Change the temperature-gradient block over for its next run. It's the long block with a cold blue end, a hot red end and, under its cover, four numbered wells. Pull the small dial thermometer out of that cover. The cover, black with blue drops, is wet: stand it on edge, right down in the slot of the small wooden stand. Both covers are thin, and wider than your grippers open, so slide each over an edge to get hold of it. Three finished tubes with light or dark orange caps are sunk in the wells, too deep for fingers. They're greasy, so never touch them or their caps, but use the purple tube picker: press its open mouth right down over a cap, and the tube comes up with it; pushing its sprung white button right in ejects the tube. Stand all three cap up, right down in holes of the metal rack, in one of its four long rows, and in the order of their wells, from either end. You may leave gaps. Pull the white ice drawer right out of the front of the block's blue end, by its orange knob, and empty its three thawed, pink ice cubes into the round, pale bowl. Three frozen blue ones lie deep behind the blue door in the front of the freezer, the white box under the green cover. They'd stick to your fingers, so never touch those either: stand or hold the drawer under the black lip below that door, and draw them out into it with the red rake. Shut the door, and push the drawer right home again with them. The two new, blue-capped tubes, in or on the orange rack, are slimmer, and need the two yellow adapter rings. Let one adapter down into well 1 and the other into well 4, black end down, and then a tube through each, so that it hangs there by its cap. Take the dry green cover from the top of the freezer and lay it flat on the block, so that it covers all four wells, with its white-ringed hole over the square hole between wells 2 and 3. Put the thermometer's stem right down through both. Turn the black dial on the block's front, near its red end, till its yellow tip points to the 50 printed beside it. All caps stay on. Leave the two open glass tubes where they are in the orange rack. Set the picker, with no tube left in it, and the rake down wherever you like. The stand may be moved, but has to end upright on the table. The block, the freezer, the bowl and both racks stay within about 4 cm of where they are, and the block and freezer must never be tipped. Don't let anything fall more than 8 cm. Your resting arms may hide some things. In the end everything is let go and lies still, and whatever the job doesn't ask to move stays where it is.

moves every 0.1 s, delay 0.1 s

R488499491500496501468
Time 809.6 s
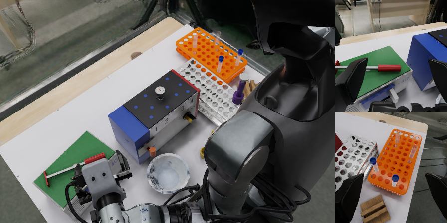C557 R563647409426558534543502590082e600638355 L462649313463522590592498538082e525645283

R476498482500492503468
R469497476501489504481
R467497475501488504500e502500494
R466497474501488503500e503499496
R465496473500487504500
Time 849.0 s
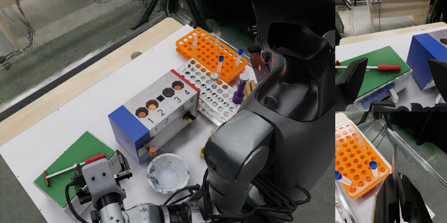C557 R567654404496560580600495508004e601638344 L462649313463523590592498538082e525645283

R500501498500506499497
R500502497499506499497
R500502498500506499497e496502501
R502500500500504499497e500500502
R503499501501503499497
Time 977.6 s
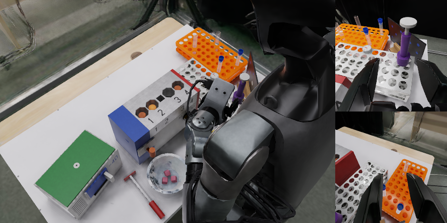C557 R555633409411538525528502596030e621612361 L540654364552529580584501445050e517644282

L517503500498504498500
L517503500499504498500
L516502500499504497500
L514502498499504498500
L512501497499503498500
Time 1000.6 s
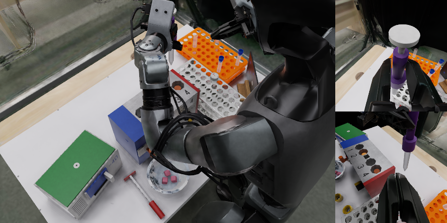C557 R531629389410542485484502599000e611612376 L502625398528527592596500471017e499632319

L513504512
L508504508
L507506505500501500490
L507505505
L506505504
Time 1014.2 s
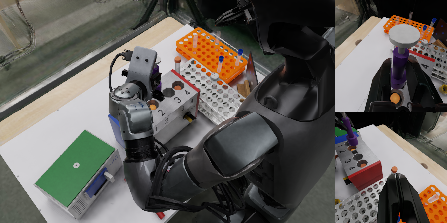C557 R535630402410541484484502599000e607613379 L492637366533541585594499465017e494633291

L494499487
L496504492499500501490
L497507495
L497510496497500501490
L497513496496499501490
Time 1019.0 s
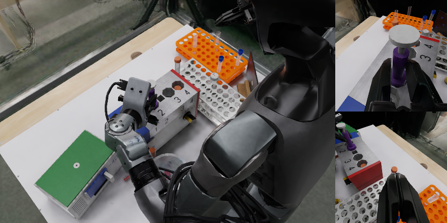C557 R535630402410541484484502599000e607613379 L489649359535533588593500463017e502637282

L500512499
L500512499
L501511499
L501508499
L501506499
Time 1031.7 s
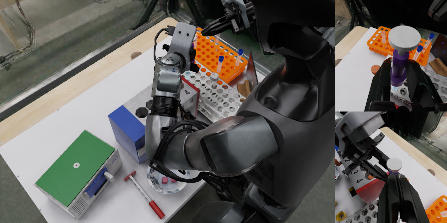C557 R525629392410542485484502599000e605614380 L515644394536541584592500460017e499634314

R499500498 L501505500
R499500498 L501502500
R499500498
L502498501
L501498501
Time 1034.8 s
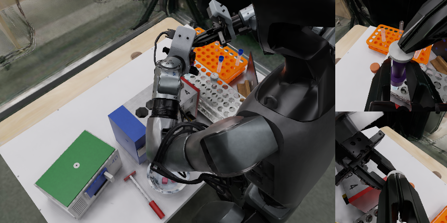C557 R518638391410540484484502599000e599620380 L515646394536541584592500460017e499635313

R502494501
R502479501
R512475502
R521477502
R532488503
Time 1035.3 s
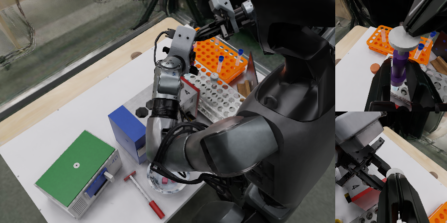C557 R521632391411542485484502599000e601617381 L515646394537540584592501460017e499635313

R537490502
R532492502501499503500
R526489503503499504500e518499484 L500497499
R523491504502499503500e513501486 L499494499
R523495505503500501500 L499492500
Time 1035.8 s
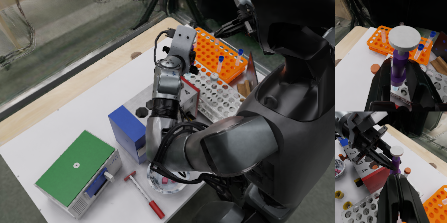C557 R535631392410541484485505599000e611613375 L515645394536541584592501460017e499635313

R519496505 L501493500
R516498505 L501495499
R512498504 L500496499
R508499503 L500495500
R504500503 L501493500
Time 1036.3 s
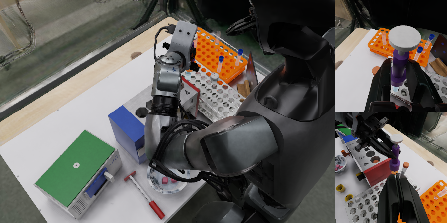C557 R541629393410541485484503599000e615613371 L515642394536541584591501460017e498634314

R503501502 L501492500
R502502502 L501492499
R502501502 L500493499
R502501502 L500495499
R502501502 L500498500
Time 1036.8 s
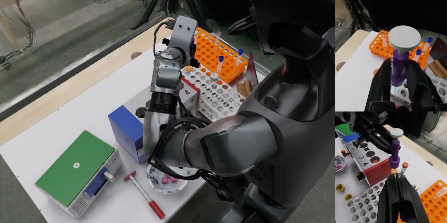C557 R542629393410540485484502599000e615613370 L515639394536541584592501460017e498633316

R502501502
R502501502
R502501502
R502501501
hold
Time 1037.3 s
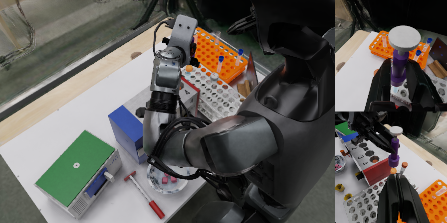C557 R542629393410541485485502599000e615613370 L515638394536541584591501460017e497632316

hold
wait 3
L495499488498506501490
L490497476497512502490
L487496467496516502490
L492492469498518501490
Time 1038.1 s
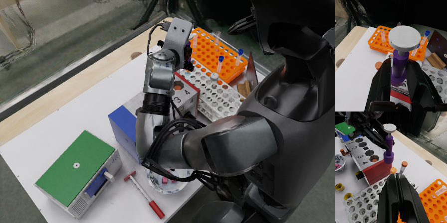C557 R542629394410541485485502599000e615613370 L512639389542545579588501453017e494630313

L497493479499513500490
L496495482499510501490
L497497483499510501490
L494498483499509502490
L497498487499508501490
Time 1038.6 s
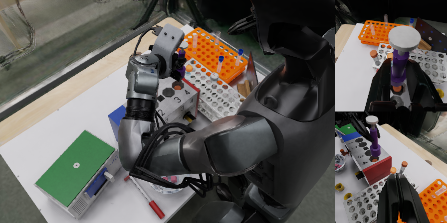C557 R542629394410541485485502599000e615613370 L509637380554548569579500438017e488625306

L497504492498504501490
L499507497
L499510499498501501490
L499511500
L498513500498500502490
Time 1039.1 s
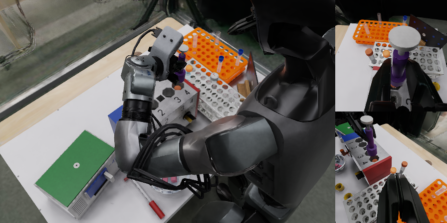C557 R542629394410541485485502599000e615613370 L509638377558549565575499433017e487624305

L498511500498500503490
L498509499
L498506499
L498503499
L498503499
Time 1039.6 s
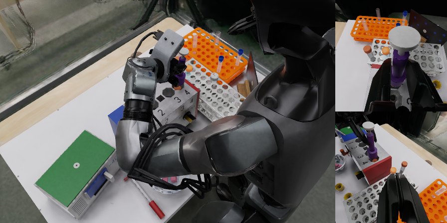C557 R542629394410541485485502599000e615613370 L509640378558551564574499433017e487625305

L497503499
L498502499
L498503499
L497503499
L498503499
L498502499
L497503499
L498503499
L498502499
L497502500
L498503499
L498503499
L498502499
L498503499
L498503499
L498502499
L498502499
L498502499
L498502499
L498502499
L498502500
L498502500
L499502499
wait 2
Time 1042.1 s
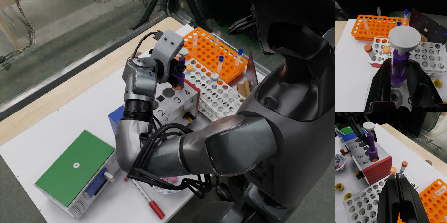C557 R542629394410541485485502599000e615613370 L509641377557551564575500433017e487625305

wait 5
L499502500
L498505500
L498507501501500499490
L497508501
L498505501
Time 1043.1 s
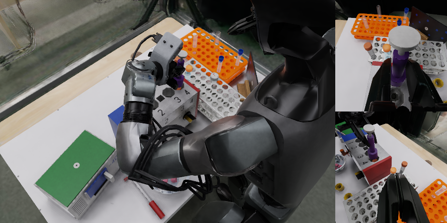C557 R542629394410541485485502599000e615613370 L508643377557551564575500433017e488625304

L499502501
L500504500
L501507500
L501506500
L501505501501500499490
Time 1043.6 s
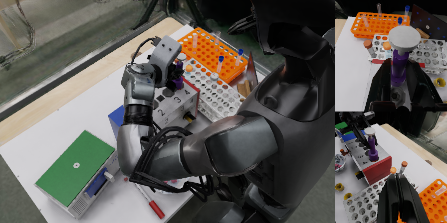C557 R542629394410541485485502599000e615613370 L508645377558550564574500433017e488627303

L500506501502499498490
L498508499504499495490
L495507498506499493490
L495502499506499495490
L497500500503499497490
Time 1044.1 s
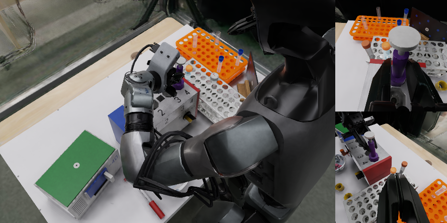C557 R542629394410541485485502599000e615613370 L508647377560543567574500433017e490629301

L498499501
L498499501
L498499501
L498499501
L498499501
L498499501
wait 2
L499504500
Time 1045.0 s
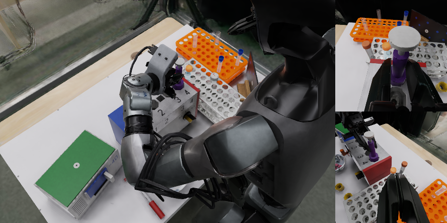C557 R542629394410541485485502599000e615613370 L507647376561541568574500433017e490630301

L499509500501500499490
L499509500
L500510499
L500510499
L500511499
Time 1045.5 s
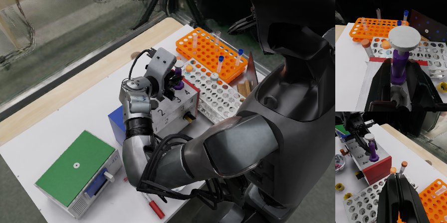C557 R542629394410541485485502599000e615613370 L507650376562539568574499433017e491631300

L500512499
L499512499498499501490
L499511499
L500508499
L499507499
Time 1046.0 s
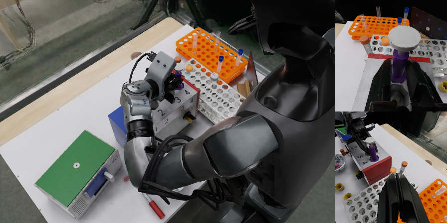C557 R542629394410541485485502599000e615613370 L507652376562539568574499433017e492632300

L500505499
L499505499
L499504499
L500504499
L500504499
L500504499
L499504499
L500504499
L499504499
L500504499
L500504499
L499504499
L500504499
L499504499
L499504499
L500504499
L500504499
L499504499
L499504499
L499504499
L500504499
L499504499
L499503499
L500493500
L500483501500500501490
L500472500
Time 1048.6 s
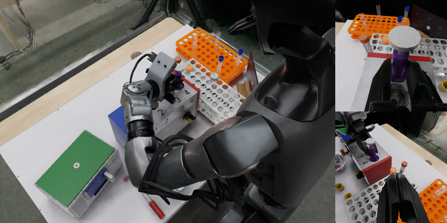C557 R542629394410541485485502599000e615613370 L507652376561541568575499433017e492631300

L500463500
L500459501
L501459501
L502459501
L505460499501502497490
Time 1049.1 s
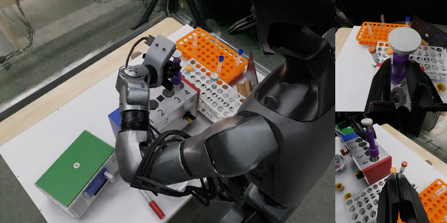C557 R542629394410541485485502599000e615613370 L506639377559542569576501434017e488626301

L505460499501501498490
L505461499
L505460499
L504460498
L503460498
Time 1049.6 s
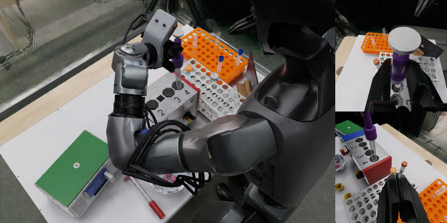C557 R542629394410541485485502599000e615613370 L506622377559541569576501435017e484619306

L503461498
L513470503500502497490
L523480508499502497490
L533491514
L536498516
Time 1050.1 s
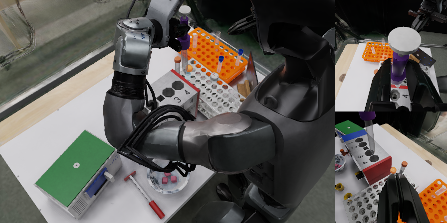C557 R542629394410541485485502599000e615613370 L511610380560540569575501434017e484613313

L532502513
L524512510
L521522508
L515530505
L508529503
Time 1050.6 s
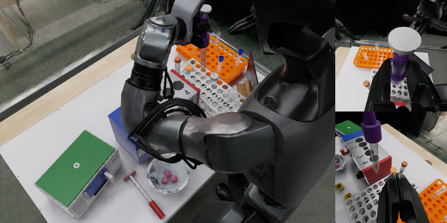C557 R542629394410541485485502599000e615613370 L522615385561541568575498434017e489617320

L503525501
L505513500502502502490
L505510500502502501490
L505510500
L504512500
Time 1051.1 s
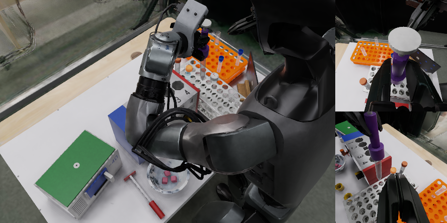C557 R542629394410541485485502599000e615613370 L522625385560541569576499435017e490623317

L504509500
L503508500
L503507500
L503507500
L503507499
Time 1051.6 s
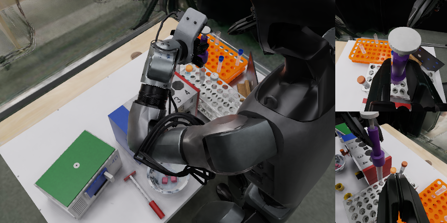C557 R542629394410541485485502599000e615613370 L523630385560541569576500435017e491626315

L503505499
L503502500
L504499500
L504499500
L504499499
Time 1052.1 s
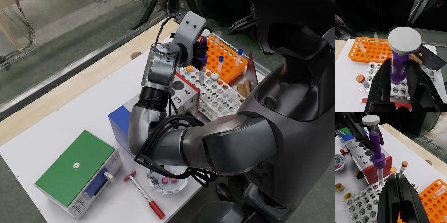C557 R542629394410541485485502599000e615613370 L523632385560541569576500435017e491627314

L504498499
L504498499
L504498499
L504498500
L504498499
L504498500
L503498500
L503498500
L503498500
L503498500
L503498500
L503498500
L503499500
L503498500
L502498500
L502499500
L502498500
L502498500
L502498500
L502498500
L502498500
R495500495 L500501501499501501490
R490500490 L498504503498501502490
R487500485 L495508504497500502490
R485500483 L494509505496500502490
R485499482 L496510504
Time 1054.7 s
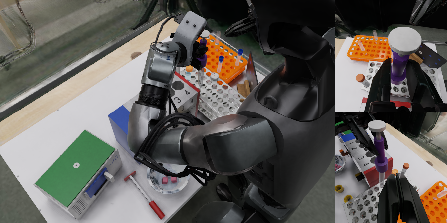C557 R540629391410542486485500599000e615613371 L522633386560543567575499434017e491626315

R485500481 L497512502
R486500482 L499513501
R486500482 L500514500
R490501487 L501515499
R495502491 L503515498
